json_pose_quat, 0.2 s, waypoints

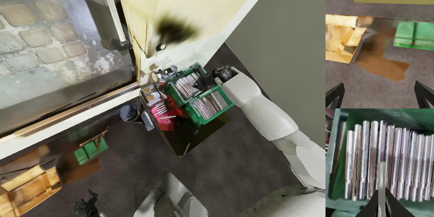R 578 -703 188, 34 2 -94, -3 -100 -3, 9. L 606 300 -295, 80 11 -59, 2 -99 -16, 89. Base. Head -50 31. Camera 574 -214 788, 7 -35 -93, -72 -67 20
{"right": {"position": [0.578, -0.703, 0.188], "rotation": [0.013, -0.985, 0.018, -0.170], "gripper": 0.009}, "left": {"position": [0.606, 0.300, -0.295], "rotation": [0.077, -0.890, 0.025, -0.449], "gripper": 0.089}, "base": [0.000, 0.000, 0.000], "head": [-0.876, 0.549]}

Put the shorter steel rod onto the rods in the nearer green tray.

{"right": {"position": [0.588, -0.724, 0.176], "rotation": [-0.004, -0.986, 0.048, -0.159], "gripper": 0.000}}
